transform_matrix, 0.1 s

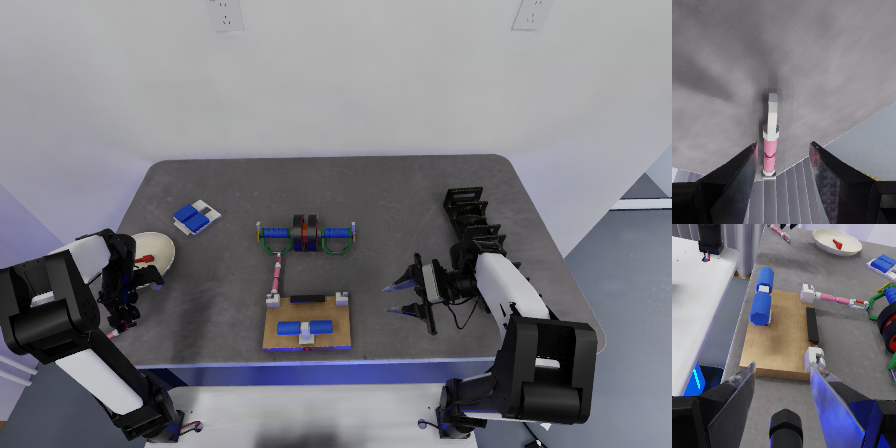R 208 -174 164, 4 88 -47, 99 3 14, 38. L 214 468 52, -31 31 -90, -78 -63 5, 39. Camera -126 -53 815, 64 -1 -76, -1 -100 0
right matrix: -0.139 0.990 0.035 0.208 0.473 0.035 0.881 -0.174 0.870 0.139 -0.473 0.164; gripper: 0.038
left matrix: 0.547 -0.779 -0.307 0.214 -0.714 -0.625 0.314 0.468 -0.437 0.047 -0.898 0.052; gripper: 0.039

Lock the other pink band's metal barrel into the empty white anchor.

right matrix: -0.139 0.990 0.035 0.208 0.473 0.035 0.880 -0.174 0.870 0.139 -0.473 0.164; gripper: 0.039
left matrix: 0.525 -0.802 -0.286 0.212 -0.722 -0.598 0.348 0.477 -0.450 0.024 -0.892 0.053; gripper: 0.040
